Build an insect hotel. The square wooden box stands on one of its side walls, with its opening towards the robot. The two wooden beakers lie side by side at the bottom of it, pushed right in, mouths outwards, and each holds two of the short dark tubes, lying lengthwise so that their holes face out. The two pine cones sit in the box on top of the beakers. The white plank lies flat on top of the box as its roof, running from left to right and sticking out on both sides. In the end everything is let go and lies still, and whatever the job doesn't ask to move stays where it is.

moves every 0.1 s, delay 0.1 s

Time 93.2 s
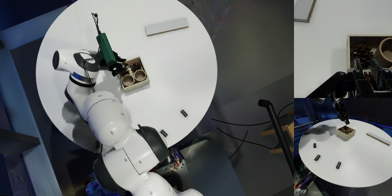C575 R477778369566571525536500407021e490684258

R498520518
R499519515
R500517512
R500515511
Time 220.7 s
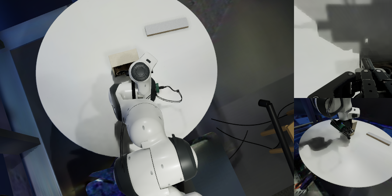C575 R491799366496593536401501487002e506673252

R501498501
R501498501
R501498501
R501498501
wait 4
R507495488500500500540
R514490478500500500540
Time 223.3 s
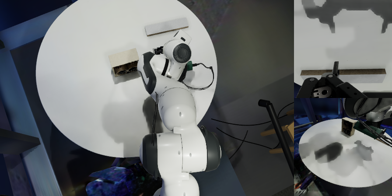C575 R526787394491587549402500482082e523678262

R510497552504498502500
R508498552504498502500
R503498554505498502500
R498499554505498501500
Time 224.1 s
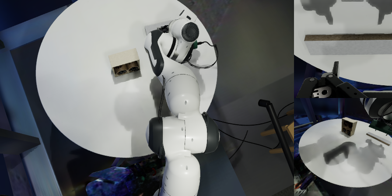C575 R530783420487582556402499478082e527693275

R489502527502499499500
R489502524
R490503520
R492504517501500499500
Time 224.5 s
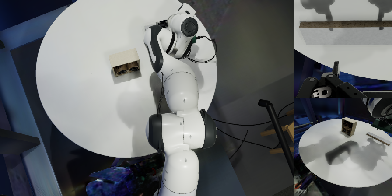C575 R528782427485581557403499477082e527699279

R493504515
R494504514
R493504513
R493504513
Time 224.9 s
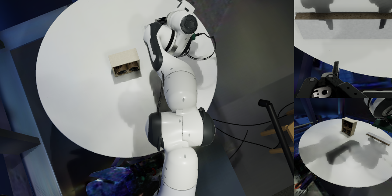C575 R527782430484580558403498476082e527702281

R494505510
R496505507
R497506504500502497500
R498506503500502497500
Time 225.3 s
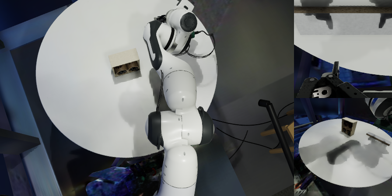C575 R526782432483579559403498475082e527705282

R498506502500502497500
R498505502500502497500
R498505502500502498500
R499503502
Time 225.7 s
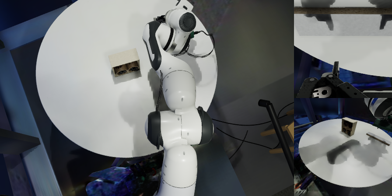C575 R525782432484580558403499475082e526705282

R501502502
R502500502
R503499501
R502499500
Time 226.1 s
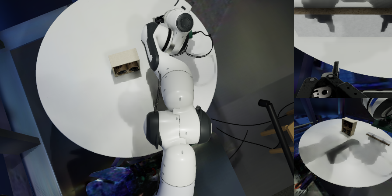C575 R525783433486580559403500477082e525706282

hold
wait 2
R499512508
R498523516
R498524517
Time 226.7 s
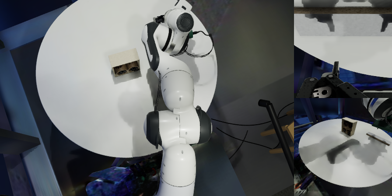C575 R525784434486580559403500477082e526707283

R498529520501500500500
R497529520
R497524518
R497521515
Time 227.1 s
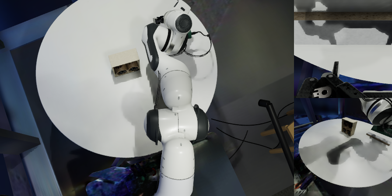C575 R525792438486579559403500477082e526717286

R497517511
R498514508
R498510505
R498508504
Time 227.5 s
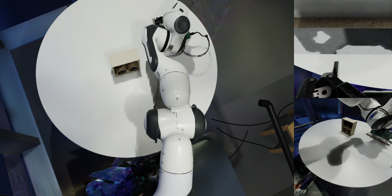C575 R525798441486579560403501477082e525725288

R498507502
R498508502
R499509501
R499509501
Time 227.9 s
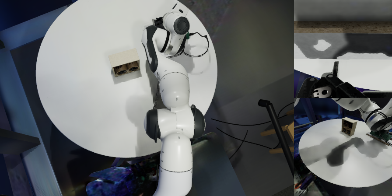C575 R525800442486579560403501477082e525728289

R499506501
R499504501
hold
hold
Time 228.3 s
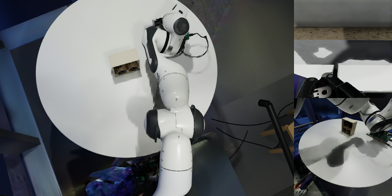C575 R525802442486579560403501477082e525730289

hold
hold
hold
hold
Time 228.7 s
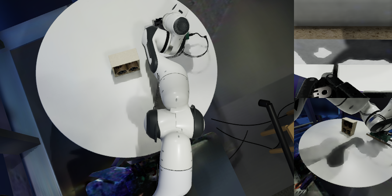C575 R524802442486579560403500477082e525731289

hold
hold
hold
hold
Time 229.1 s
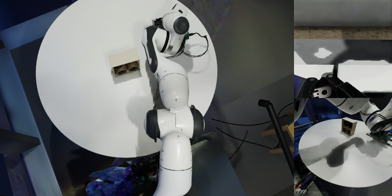C575 R524802442486579560403500477082e525731289

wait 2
R501501495
R502503491
R503505486498500500500
R504505480495500499500
R505505473491499499500
R507506467487499498500
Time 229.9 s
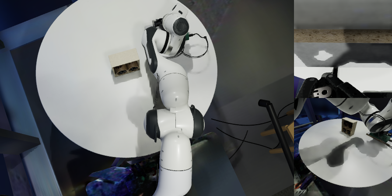C575 R525803441487579560403501477082e525730289

R508506463485499497500
R508507460484500497500
R508508459483500497500
R508508458483500497500
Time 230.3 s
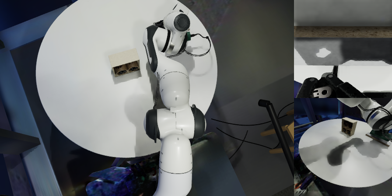C575 R526803436488585551403501477082e525725288

R508508457483500496500
R508508458484500496500
R507509457484500497500
R507509457484500497500
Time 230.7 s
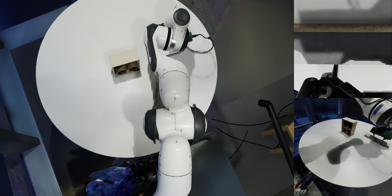C575 R528803429492591540403501477082e525720287

R506508459484500498500
R506506463486500498500
R504504468488499498500
R502504474491499499500
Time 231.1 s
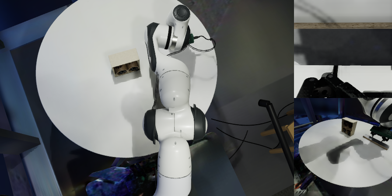C575 R530804421494596528403501477082e524717287

R501503477492499499500
R501503478493499499500
R501503477492499499500
R501503477492499499500
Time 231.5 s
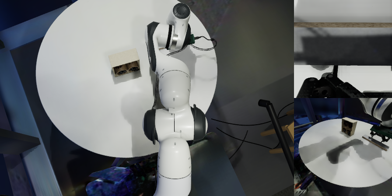C575 R531804418495597523403501477082e524717286

R500503477492499499500
R500503481494499499500
R499503484496499500500
R498503487497499500500
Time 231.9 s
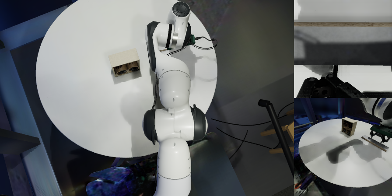C575 R532804415497598518403501478082e524716286

R498503487497499500500
R498503487497499500500
R498503487497499500500
R498503487497499501500
R498503488
R499503491
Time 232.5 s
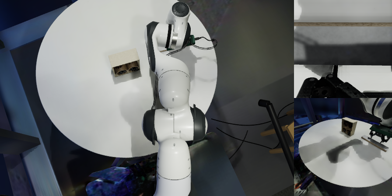C575 R532804414497599517403501477082e524715286

R499503494
R499502498
R499502500
R499502502
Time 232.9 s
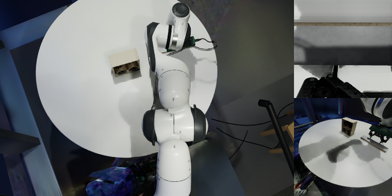C575 R532805411497599515403500478082e524713285

R499502502
R499502502
R499502502
R499502502
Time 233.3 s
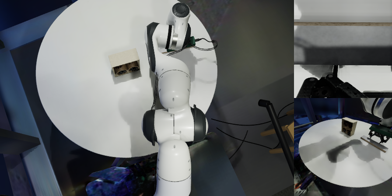C575 R532805411497599515403500477082e524713285

R499502502
R499502502
R499502502
R498489504500502501500
R498476506500504501500
R499472504499512501500
R499470503499520501500
R501473501499526501500
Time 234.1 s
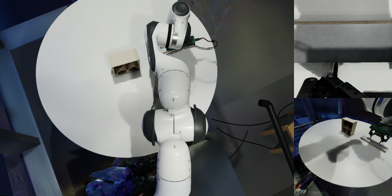C575 R531803411497599514402499481082e524713285

R503477498498529501500
R502480496498530501500
R501481495498530501500
R501481495498530501500
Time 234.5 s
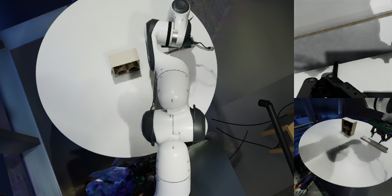C575 R532800410498599513400498506082e523712285

R500481494498530501500
R501481493498530501500
R500481493498530501500
R500481492498530502500
